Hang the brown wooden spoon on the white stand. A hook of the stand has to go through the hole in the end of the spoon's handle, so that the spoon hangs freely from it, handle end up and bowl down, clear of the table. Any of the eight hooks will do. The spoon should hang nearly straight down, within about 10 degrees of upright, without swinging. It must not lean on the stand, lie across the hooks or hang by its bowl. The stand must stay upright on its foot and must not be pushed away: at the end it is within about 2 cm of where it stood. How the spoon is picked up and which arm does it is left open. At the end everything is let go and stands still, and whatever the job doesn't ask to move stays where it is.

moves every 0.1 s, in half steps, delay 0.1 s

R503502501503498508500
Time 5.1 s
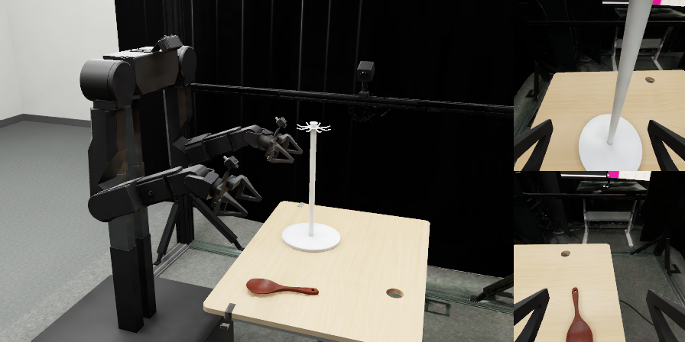C520 R499639561588534466464501407099e387652592 L537640670588535467464501407099e432652722

R504506501504496518500
R525510506505494526495
R542518510505492530494
R557544516507488538491
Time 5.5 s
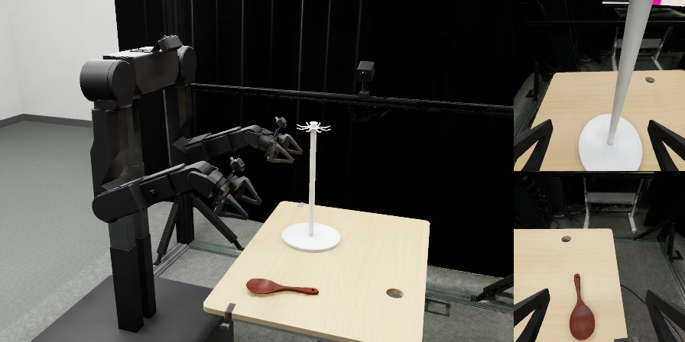C520 R502642564581551472468500405094e394652590 L537640670588535467464501407099e432652722

R559574517509490548494
R560588514509490548491
R559592517509488548494
R551604518511490549492
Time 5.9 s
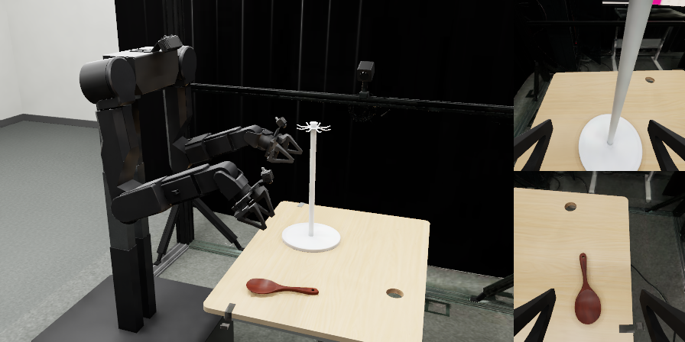C520 R512657566562576482475497403082e410650585 L537640670588535467464501407099e432652722

R550608520511490549495
R539612520511490549491
R533614516511490549494
R521608512510492545491
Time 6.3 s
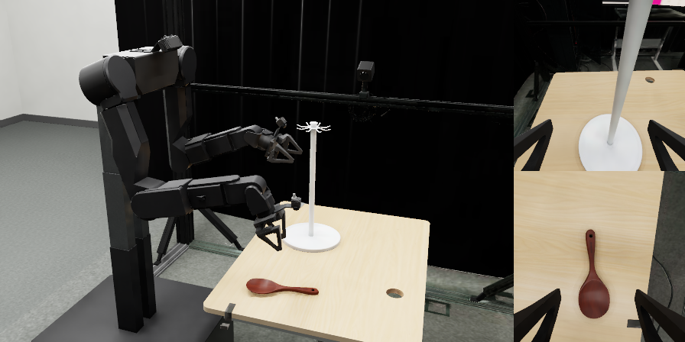C520 R520674569539591490482497402073e423645582 L537640670588535467464501407099e432652722

R516598509510492541495
R507584508510494533491
R501574504508496527494
R498554505504498518491
